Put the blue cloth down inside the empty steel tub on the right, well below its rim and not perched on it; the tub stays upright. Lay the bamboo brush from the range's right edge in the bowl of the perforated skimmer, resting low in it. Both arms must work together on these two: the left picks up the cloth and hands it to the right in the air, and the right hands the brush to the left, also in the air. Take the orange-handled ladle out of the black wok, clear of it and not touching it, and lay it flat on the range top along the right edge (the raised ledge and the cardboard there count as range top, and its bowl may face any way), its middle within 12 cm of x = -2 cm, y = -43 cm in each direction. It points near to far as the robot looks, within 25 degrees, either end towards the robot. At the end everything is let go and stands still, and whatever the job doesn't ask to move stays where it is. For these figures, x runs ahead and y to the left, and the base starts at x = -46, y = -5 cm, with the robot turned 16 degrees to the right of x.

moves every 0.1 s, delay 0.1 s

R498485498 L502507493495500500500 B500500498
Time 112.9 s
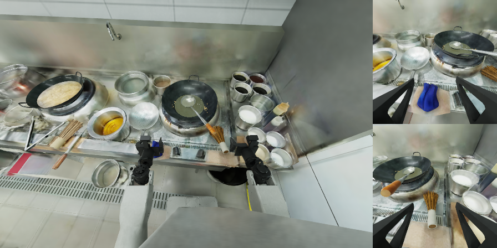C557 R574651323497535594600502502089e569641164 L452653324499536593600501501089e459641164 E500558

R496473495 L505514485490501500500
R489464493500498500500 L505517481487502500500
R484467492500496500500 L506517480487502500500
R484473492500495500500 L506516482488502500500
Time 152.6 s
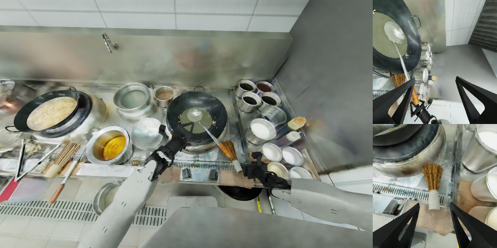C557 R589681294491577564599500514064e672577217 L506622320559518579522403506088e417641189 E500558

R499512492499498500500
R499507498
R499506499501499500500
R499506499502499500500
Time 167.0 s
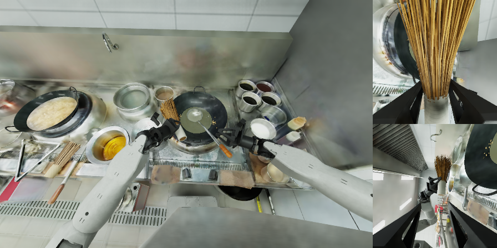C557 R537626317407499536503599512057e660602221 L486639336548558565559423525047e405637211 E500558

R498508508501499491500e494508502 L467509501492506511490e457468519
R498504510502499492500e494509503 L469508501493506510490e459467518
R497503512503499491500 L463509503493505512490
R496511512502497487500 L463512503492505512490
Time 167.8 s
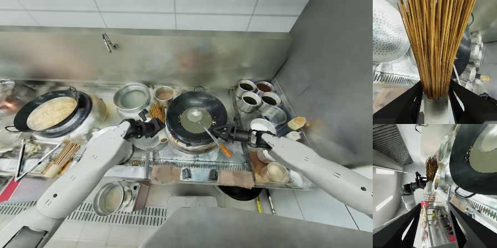C557 R536635324409528531534592517057e657606227 L466650334540581544579446528047e385619220 E500558

R496504514503498489495e490509512 L461514506494503512490
R496507514503498488495 L464515508495503511490
R496508513503497488500 L472520502493505510490e488479514
R497504516503498489500 L475526499492505509490e488478515
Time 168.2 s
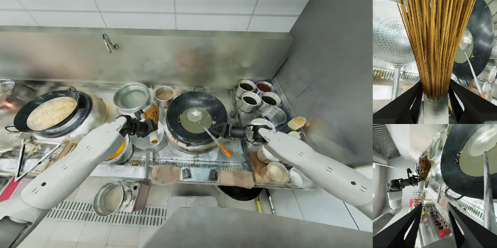C557 R534640328414542529548585521053e654609232 L453658335529589534588461527047e378610226 E500558

R497504516503498489500 L470522503493504510490
R496505516503498488500 L467519509495503510490
R497502510502498493500 L480512507497502507490e494486512
R497501511502499493500 L486518501496502505490e494485513
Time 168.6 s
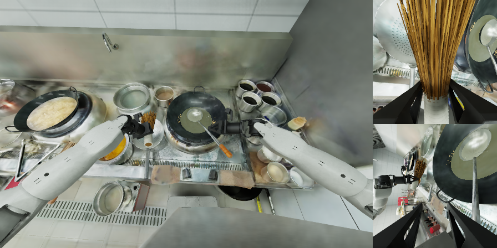C557 R533643333420554528560576525053e650611238 L442668335518595525594475525047e376606230 E500558

R498506512502498490500 L484521501495503506490
R498509515503498488500e494495523 L472523508495503509490
R496501512502499494500e497493519 L480515507497501507490e498491513
R498501514503499492500 L488518502497502505490e498490514
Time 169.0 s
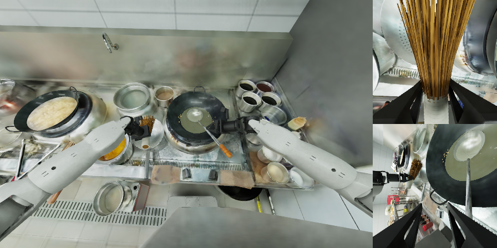C557 R532648335427563526568567528053e648611244 L435678335510598517596486522047e376604234 E500558

R500504518503499489500 L487521502496504505490
R498509517503498488500 L475523508496503508490
R492512516503496487500e487496528 L477524507496501508490
R494517519503496483500e485493533 L486526501496502506490e503496516
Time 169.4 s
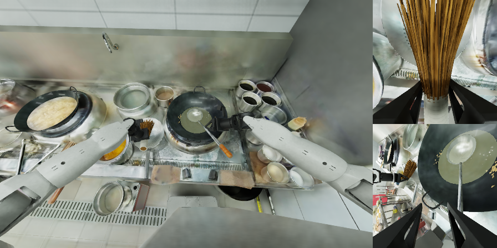C557 R532653340438573527578554532053e644611251 L428687336503599511598495519047e377603238 E500558

R497517525504497480500 L495526499497502503490e502493516
R495513530506497481500 L493522503498501503490
R492513526505496482500 L489516511500500503490
R491517519503496483500e480489536 L492515509
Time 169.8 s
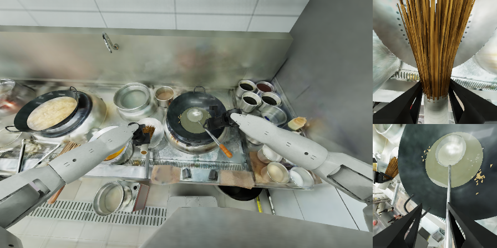C557 R532662349460587529588528538053e637611262 L427698335499600507599500516047e378604242 E500558

R493509513502498490500e491481530 L497512502e500493510
R497505516503498490500e492479529 L500513498e499491511
R502500524505499489500 L500510502
R501501523504499490500 L496504509
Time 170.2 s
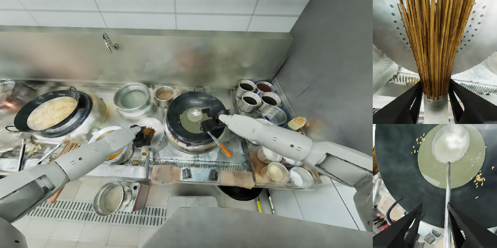C557 R532669353474592530591512541053e632607272 L429705333501600505599498514047e379603245 E500558

R494503510501498494500e490485521 L494503508
R494505504500499495500e495481520 L498507502e501495508
R498500508501500496500 L499508500e500494509
R501492516504500497500 L499505503
